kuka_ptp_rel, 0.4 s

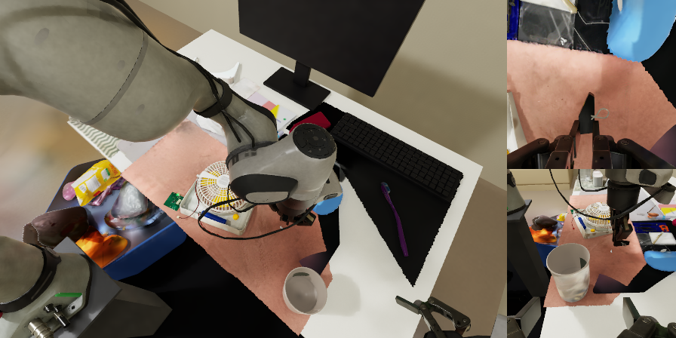R joints 52 -65 -94 -151 -19 123 -97, 350 -327 175, 7 82 -57, 100 -9 0, 88. L joints -24 29 -16 -118 13 144 -51, 457 -67 51, 0 0 -100, 5 -100 0, 17. Camera 208 -137 715, 42 30 -86, 58 -81 0

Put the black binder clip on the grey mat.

L: PTP_REL {A1 -0.44, A2 -0.05, A3 0.45, A4 -0.03, A5 -0.39, A6 0.07, A7 0.31}
L: GRIP(0.1)
